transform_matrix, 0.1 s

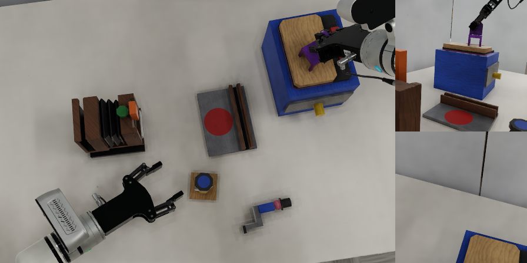R 489 -232 186, 56 23 -80, 38 -93 0, 6. L 311 62 58, 43 -87 -22, -89 -46 7, 60. Camera 168 24 921, 26 -4 -97, -14 -99 0
right matrix: 0.738 0.378 0.559 0.489 0.300 -0.926 0.230 -0.232 0.605 -0.002 -0.797 0.186; gripper: 0.006
left matrix: 0.159 -0.888 0.432 0.311 -0.171 -0.456 -0.874 0.062 0.972 0.065 -0.224 0.058; gripper: 0.060

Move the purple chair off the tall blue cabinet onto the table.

right matrix: 0.737 0.380 0.560 0.490 0.303 -0.925 0.229 -0.231 0.605 0.001 -0.796 0.188; gripper: 0.000
